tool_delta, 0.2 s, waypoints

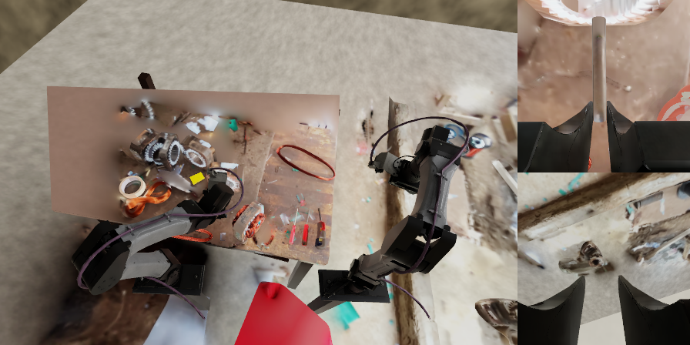R 502 759 428, 11 97 22, 41 -25 88, 35. L -135 908 426, 7 72 69, 99 1 -11, 13. Camera 982, 1 85 53, 100 -1 0

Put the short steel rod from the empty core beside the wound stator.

R500500500500500500499 L499500493500500499487
